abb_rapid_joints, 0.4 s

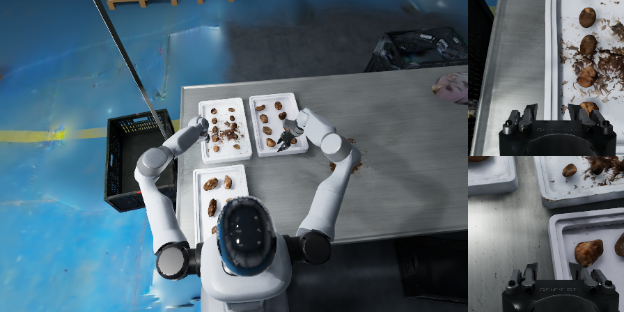R joints -143 -62 60 53 70 2 -55, 628 -274 116, 9 34 -93, 99 -14 5, 49. L joints 154 70 -86 -54 -153 37 -39, 717 159 106, 34 3 -94, 4 -100 -2, 48. Camera -146 28 1374, 51 -3 -86, -9 -100 -2
T_ROB_R: MoveAbsJ [-142.8,-62.4,59.8,53.1,69.7,2.2,-55.4], vmax, fine, tool0;
T_ROB_R: g_MoveTo 48.6;
T_ROB_L: MoveAbsJ [153.5,69.6,-85.9,-54.1,-153.4,36.9,-39.5], vmax, fine, tool0;
T_ROB_L: g_MoveTo 48.0;

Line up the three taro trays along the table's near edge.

T_ROB_R: MoveAbsJ [-147.3,-64.5,60.1,43.4,68.7,8.8,-60.9], vmax, fine, tool0;
T_ROB_R: g_MoveTo 49.2;
T_ROB_L: g_MoveTo 49.3;
